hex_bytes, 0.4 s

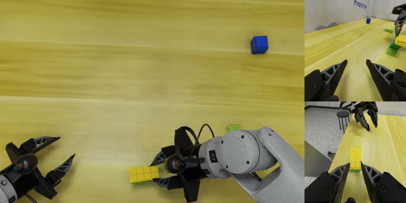R 3 1015 71, -68 73 -10, -15 0 99, 31. L -200 1027 128, 59 57 58, 70 0 -71, 57. Camera 1078, 0 98 22, 100 0 0

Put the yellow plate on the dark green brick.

7F57FC812800800800C408008008008008008004CB
